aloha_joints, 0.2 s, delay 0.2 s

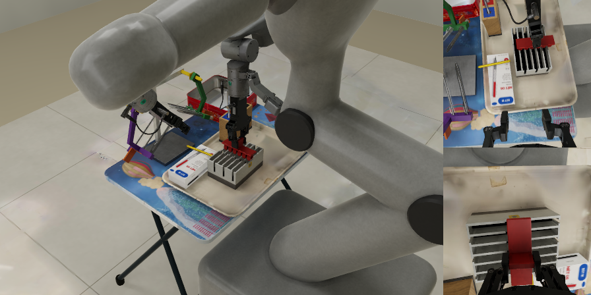R joints 35 22 -84 -93 -48 -21 72, 204 17 111, -14 14 -98, -7 99 15, 30. L joints -20 80 57 -112 -23 5 -47, 244 206 242, 0 -61 -79, -100 -1 0, 43. Camera -432 811 860, 53 -60 -61, -75 -66 0
[-0.342, 1.392, 0.994, -1.959, -0.408, 0.082, -0.818, 0.61, 0.607, 0.378, -1.463, -1.624, -0.831, -0.368, 1.252, 0.42]

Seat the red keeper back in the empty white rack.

[-0.342, 1.392, 0.994, -1.959, -0.408, 0.082, -0.818, 0.63, 0.644, 0.365, -1.505, -1.571, -0.813, -0.369, 1.201, 0.00]
